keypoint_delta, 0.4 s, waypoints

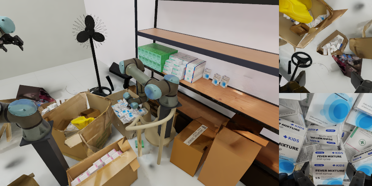R -38 1144 1333, 31 87 39, -79 0 62, 74. L -833 312 950, -14 88 46, -95 2 -32, 87. Camera 1399, 0 57 82, 100 0 0

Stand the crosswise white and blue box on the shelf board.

R500500501468501524531501475
